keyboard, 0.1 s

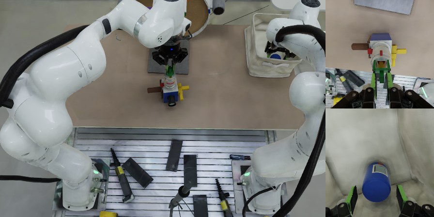R 523 1089 763, 0 100 0, 96 0 -26, 69. L 17 923 610, 1 100 -5, 99 0 13, 19. Camera 1165, -1 91 42, 100 1 0

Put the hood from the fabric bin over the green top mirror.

R> f2 L> x1
